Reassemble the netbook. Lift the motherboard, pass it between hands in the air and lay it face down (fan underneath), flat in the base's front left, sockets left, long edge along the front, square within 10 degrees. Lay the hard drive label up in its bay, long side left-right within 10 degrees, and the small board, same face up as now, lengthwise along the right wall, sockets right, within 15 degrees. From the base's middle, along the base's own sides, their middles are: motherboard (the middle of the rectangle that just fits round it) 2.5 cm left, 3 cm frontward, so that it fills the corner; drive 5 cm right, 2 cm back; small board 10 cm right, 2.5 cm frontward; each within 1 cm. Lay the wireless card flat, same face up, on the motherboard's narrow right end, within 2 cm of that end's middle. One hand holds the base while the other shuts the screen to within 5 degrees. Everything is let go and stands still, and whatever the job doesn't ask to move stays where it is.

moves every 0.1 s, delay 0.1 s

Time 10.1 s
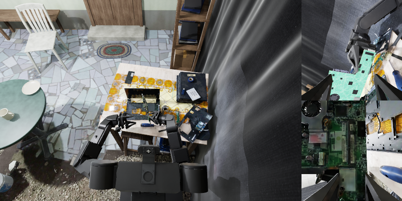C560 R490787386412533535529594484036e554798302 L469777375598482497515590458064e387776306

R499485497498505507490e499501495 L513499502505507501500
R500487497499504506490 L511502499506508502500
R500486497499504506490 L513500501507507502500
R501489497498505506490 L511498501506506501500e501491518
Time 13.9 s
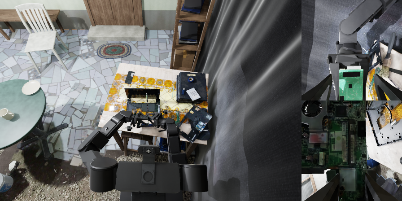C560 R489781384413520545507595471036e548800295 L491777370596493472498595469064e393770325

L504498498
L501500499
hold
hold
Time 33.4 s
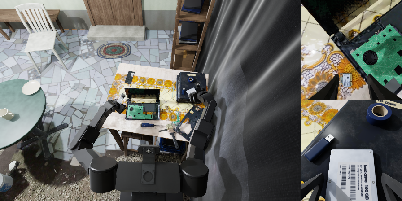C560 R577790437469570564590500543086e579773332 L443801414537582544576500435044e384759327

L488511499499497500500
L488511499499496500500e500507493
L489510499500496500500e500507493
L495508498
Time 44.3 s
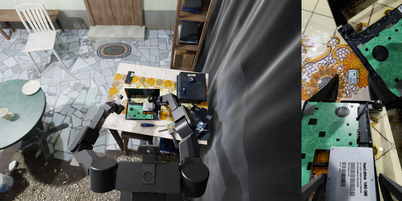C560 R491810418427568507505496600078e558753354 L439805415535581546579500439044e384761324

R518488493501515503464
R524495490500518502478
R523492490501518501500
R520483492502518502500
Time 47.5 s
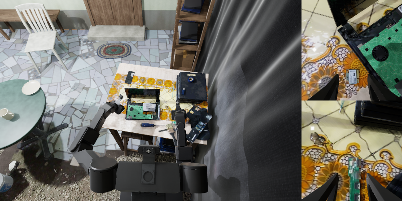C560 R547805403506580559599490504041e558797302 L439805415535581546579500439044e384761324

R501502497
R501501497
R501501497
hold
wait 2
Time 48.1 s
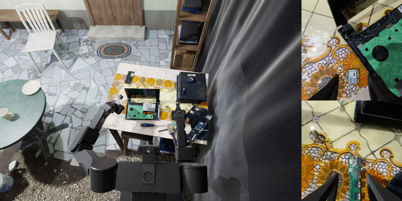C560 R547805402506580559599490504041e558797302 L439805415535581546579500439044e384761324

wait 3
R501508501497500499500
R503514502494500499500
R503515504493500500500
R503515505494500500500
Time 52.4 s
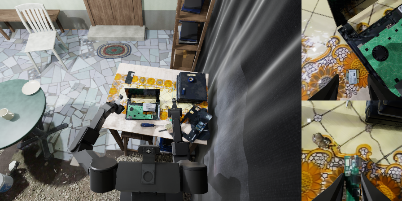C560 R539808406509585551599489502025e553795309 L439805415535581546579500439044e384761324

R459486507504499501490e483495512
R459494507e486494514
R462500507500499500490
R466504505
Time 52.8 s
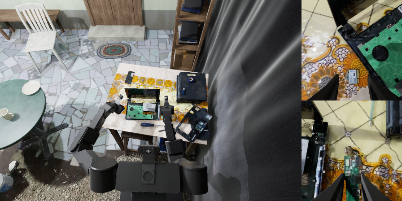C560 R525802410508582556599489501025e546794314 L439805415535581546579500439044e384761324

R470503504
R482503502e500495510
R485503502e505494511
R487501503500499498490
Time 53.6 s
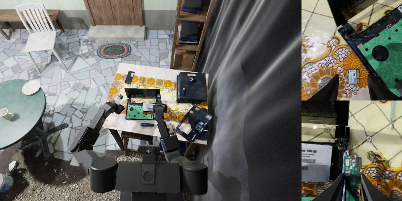C560 R513804412508583555600491499025e542791320 L439805415535581546579500439044e384761324

R488500502
R495503502499500498490
R497505500
R496501500e502497505
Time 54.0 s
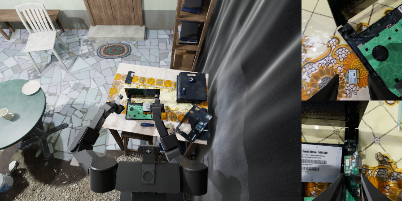C560 R509803413507583555600491500025e542789322 L439805415535581546579500439044e384761324

R498500500e503498504
hold
R502502500
R501503499
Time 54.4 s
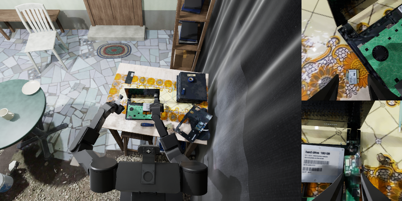C560 R508803413508583555600490501025e542788324 L439805415535581546579500439044e384761324

R501503499
R500502499
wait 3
R501507502496501500490
R502511504493501500490
R501508505494500500490
R501503505e507493511
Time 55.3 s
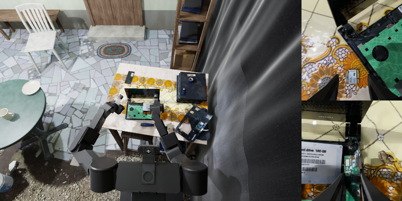C560 R509807413509586550599489501025e543788325 L439805415535581546579500439044e384761324

R500504504498501501490e508494509
R504505504
R500503503
R497503502
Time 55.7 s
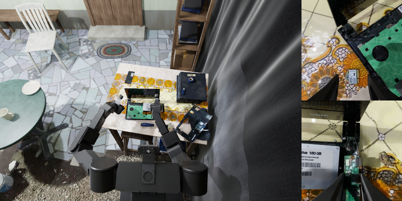C560 R510809414509588547599489501025e545786327 L439805415535581546579500439044e384761324

R497504501e506496506
R497505500e508496506
R502500503
R502498503
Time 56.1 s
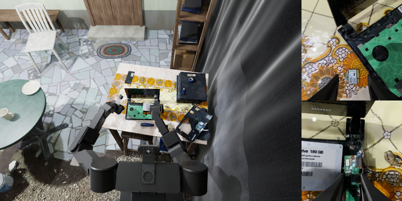C560 R509811414508588547599490501025e546785328 L439805415535581546579500439044e384761324

R500498502
R500498501
R500498501
R500498501
R500498501
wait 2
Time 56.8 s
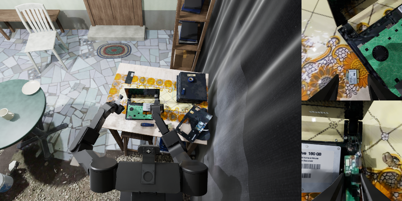C560 R509811415509588548599490501025e547785329 L439805415535581546579500439044e384761324

hold
R500500500500500500514
R500500500500500500511
R500500500500500500510
hold
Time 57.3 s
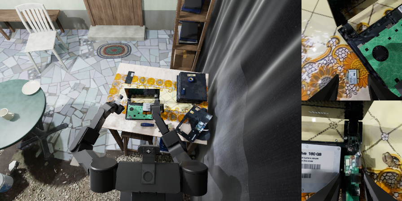C560 R509811415509588548599490501034e547785329 L439805415535581546579500439044e384761324

hold
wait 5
R501491500501499501466 L499510499
R502483500502499501466 L499520499
R507477501509497504476 L497525497
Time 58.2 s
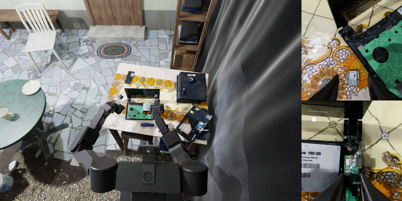C560 R510810414508588547599490501025e548785328 L439805415536580548579501439044e384762324

R508475501515494507476 L499526496
R512477497516493508476e531509482 L504520497
R515485493514493508490e532510479 L505517499
R515478503514489505490 L505512498
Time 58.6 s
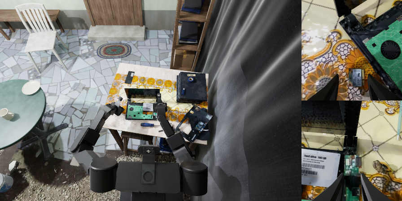C560 R513801416497578563600498508025e556786325 L437812415535581548580501440044e384763324

R508473509512486506490 L504509498
R509469517510486505490 L504506498
R512467523509486504490 L504505498
R511463528510486504490 L504505498
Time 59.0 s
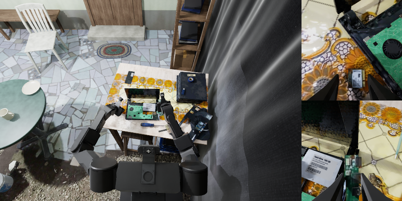C560 R514792419476567570595502530025e567785323 L437813415535581547580501440044e385763324

R512469527509487503490 L504505498
R512488517504494501490 L504504499
R511492515502495501490 L502503499
R504489513503492502490
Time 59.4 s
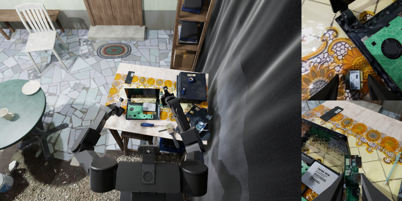C560 R517781427461558572588502547025e575778329 L438814415535581547580500439044e385764324

R508485516504493501490
R508486514504495502490
R506493509
R504495507501499501490
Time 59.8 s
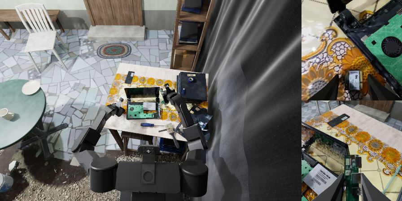C560 R518776431453553570583500556025e578773332 L438815415535581546579500439044e385764324

R503494507501497501490
R503492508502497501490
R504491509502498501490
R502493507502497502490
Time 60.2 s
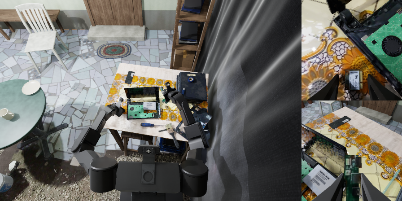C560 R518775433449552569580500559025e579771334 L438815415535581546580500439044e385764324

R503493507502497502490
R503495506
R503497504
R501499502
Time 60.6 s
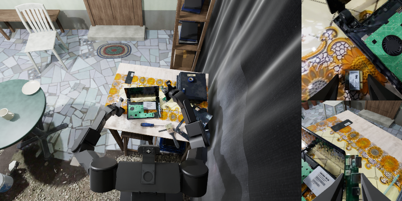C560 R519772435446550568578500562025e580769336 L438815415535581546579500439044e385764324

hold
hold
hold
hold
hold
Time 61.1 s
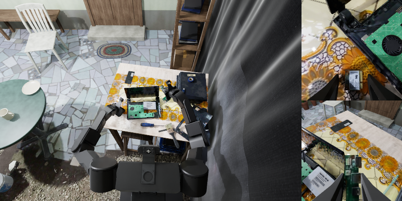C560 R519772435446550568578500562025e580769336 L438815415535581546579500439044e385764324

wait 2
L500501500
L500502500
L500502500
hold
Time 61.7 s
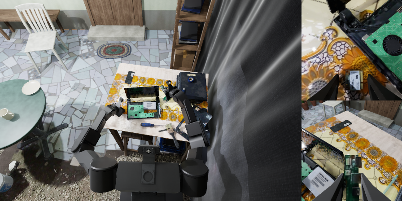C560 R519772435446550568579500562025e580769336 L438815415535581547580500439044e385764324

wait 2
L501501500500501500494
L501501500500501500494
L500501500499500500489
L499501501499499500489
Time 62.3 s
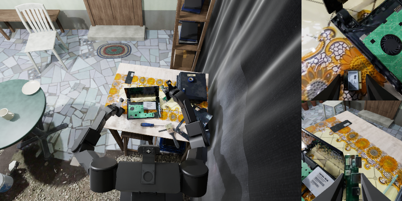C560 R519772435446550568579500562025e580769336 L439815414536581546578500438036e386764324

L498501502500499500489
L498501502500499500489
L497501501500499500489
L497501501500499500489
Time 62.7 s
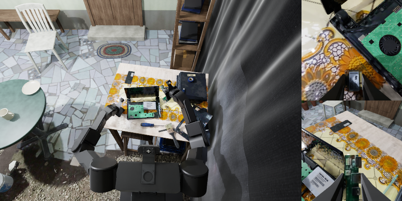C560 R519772435446550568579500562025e580769336 L439815414536581546578500438025e386764324

L497501501499499501494
L497501501499499501494
L498501501500499500494
L498500501500499500505
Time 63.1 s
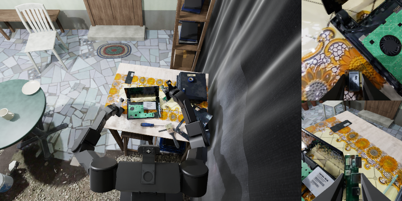C560 R519772435446550568579500562025e580769336 L439815414536581546579500438025e386764324

L498500501
L498500501
L498501501
L498501501
L498501501
L498501501
R506501491499501499490 L498500501
R513501482498503498490 L498501501
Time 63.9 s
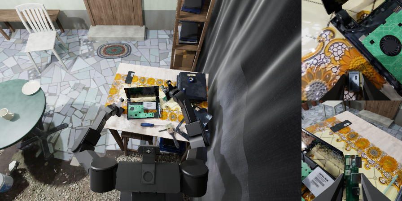C560 R520772435447550568579500562025e581769335 L439815414536581546579500438025e386764324

R506507475496507496490 L498501501
R496511473494510495490 L498501501
R484512473493510494490 L498501501
R475513474493510495490 L498501501
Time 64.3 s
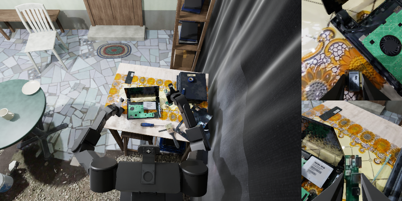C560 R526778428461561570587500549025e580774330 L439815414536581546579500438025e386764324

R472518478493509495490 L498501501
R474524481492509495490 L498501501
R477529486491510494490 L498501501
R478530489491510495490 L498501501
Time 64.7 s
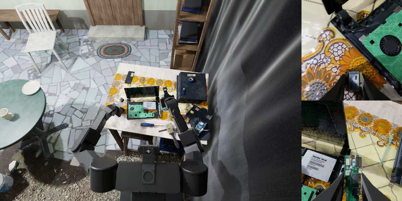C560 R520786422480571568595497532025e571779329 L439815414536581546579500438025e386764324

R482522493494505497490 L498501501
R487524493494504497490 L498501501
R492523495494506496490 L498501501
R490524494493506496490 L498501501
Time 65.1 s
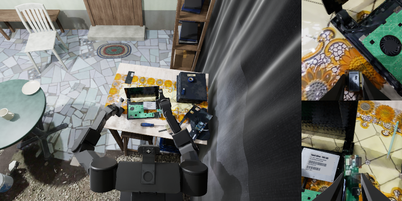C560 R516793421491576564598494521025e563781330 L439815414536581546579500438025e386764324

R485520493494504497490 L498501501
R489512495497502498490 L498501501
R494510496498502498490 L498501501
R494510496497502498490 L498501501
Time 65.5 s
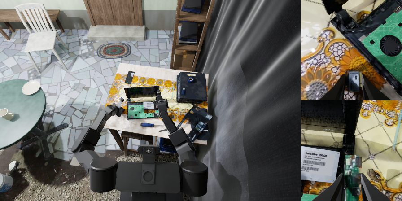C560 R514798420497580560599492515025e558782331 L439815414536581546579500438025e386764324

R491512495496501499490 L498500501
R490510496497501499490 L498501501
R493509497498502498490 L498500501
R492509497498502498490 L498500501
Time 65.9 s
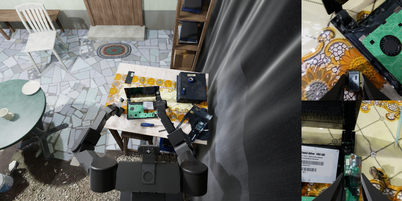C560 R513802419501582557599491511025e556782331 L439815414536581546579500438025e386764324

R492506497 L498501501
R494503497e500497504 L498501501
R496501498e503497504 L498501501
R497501498 L498501501
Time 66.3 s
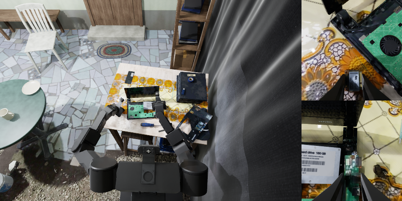C560 R511804418502583556599491510025e554782331 L439815414536581546579500438025e386764324

R501498501 L498501501
R501498501 L498501501
R501498501 L498501501
R500498501 L498501501
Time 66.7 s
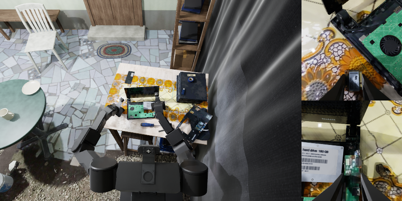C560 R510804418502583556599490511025e555782332 L439815414536581546579500438025e386764324

L498501501
L498501501
L498501501
L498501501
R500504503496500499490 L498501501
R500508505493499499490 L498501501
R500507505495500499490 L498501501
